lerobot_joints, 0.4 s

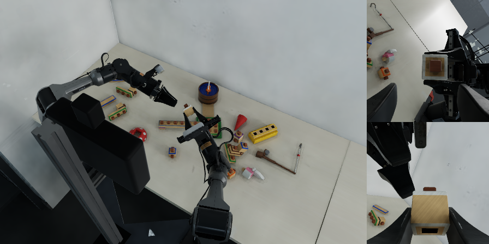R joints 22 63 -26 -45 -54 16, 240 -67 341, 54 83 15, 75 -56 36, 31. L joints -23 77 -70 -64 60 31, 239 6 363, 14 -91 -40, -63 -39 67, 57. Camera -346 -411 1176, 51 33 -79, 53 -85 -1
{"right_j1.pos": 21.8, "right_j2.pos": 62.6, "right_j3.pos": -26.2, "right_j4.pos": -45.0, "right_j5.pos": -53.7, "right_j6.pos": 15.8, "right_grip.pos": 31, "left_j1.pos": -22.8, "left_j2.pos": 77.1, "left_j3.pos": -70.0, "left_j4.pos": -64.4, "left_j5.pos": 59.7, "left_j6.pos": 30.9, "left_grip.pos": 58}

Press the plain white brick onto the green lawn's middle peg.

{"right_j1.pos": 21.9, "right_j2.pos": 62.6, "right_j3.pos": -26.2, "right_j4.pos": -45.0, "right_j5.pos": -53.8, "right_j6.pos": 15.8, "right_grip.pos": 0, "left_j1.pos": -25.0, "left_j2.pos": 77.5, "left_j3.pos": -70.5, "left_j4.pos": -66.7, "left_j5.pos": 56.2, "left_j6.pos": 30.3, "left_grip.pos": 59}
